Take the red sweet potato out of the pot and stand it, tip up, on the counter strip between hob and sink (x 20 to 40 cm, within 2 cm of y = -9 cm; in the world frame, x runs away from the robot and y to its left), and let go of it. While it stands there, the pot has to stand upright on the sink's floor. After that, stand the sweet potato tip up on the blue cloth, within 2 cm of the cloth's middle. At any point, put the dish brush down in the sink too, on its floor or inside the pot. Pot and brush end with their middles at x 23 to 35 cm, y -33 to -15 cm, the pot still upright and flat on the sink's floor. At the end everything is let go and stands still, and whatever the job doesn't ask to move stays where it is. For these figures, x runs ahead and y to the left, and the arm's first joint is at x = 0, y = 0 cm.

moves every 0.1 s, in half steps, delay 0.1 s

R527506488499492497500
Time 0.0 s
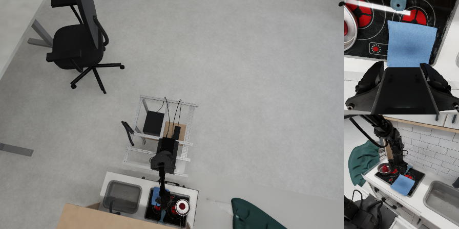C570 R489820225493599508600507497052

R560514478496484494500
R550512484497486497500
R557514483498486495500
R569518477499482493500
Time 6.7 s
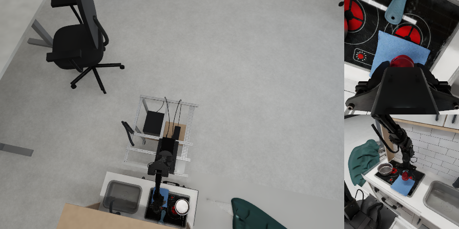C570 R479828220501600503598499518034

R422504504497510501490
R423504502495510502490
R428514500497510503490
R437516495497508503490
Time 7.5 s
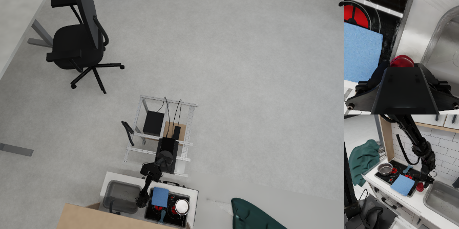C570 R458834225501600504599498511034

R482510486
R487510486
R487508484
R487508484
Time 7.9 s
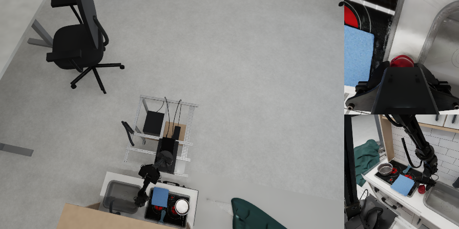C570 R455837225502600503600498510034

R489508485
R489504485
R490498483494500504516
R491498485497500503516
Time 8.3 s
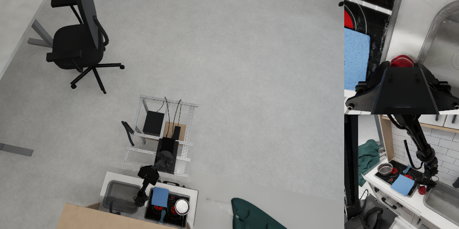C570 R455839225501600503600498510035

R493498486497500503513
R493496486
R492494483
R492494483
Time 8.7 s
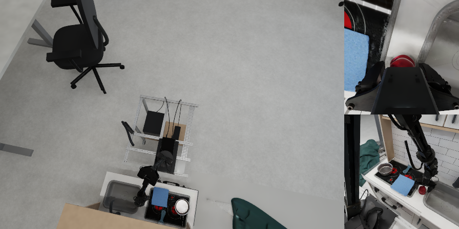C570 R454839225501600503600498510049

R494496489
R499496493
R500498496
R500500496
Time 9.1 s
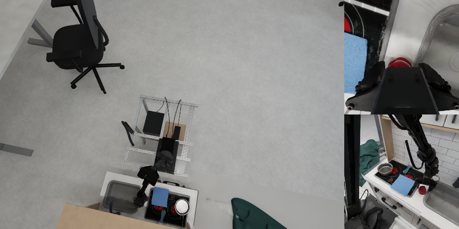C570 R454839224501600501600499510049

hold
hold
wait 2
R521472502
R542444503500504500500
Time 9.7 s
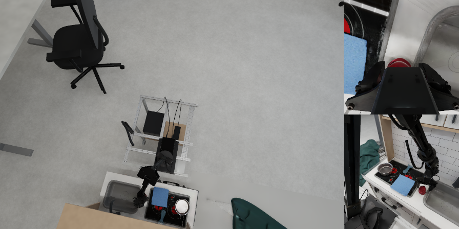C570 R454838223500600501600500509049

R561450494500514504500
R576468489501520507500
R568486494505512504500
R569492492505510504495
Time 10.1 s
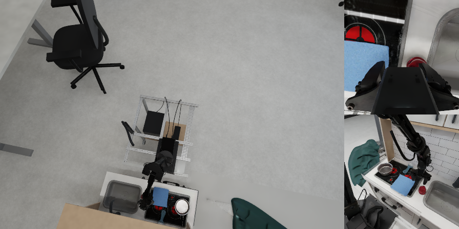C570 R465831220497600500600503494049

R573494492504516506495
R580496491504512506500
R554496497
R552498496506504502500
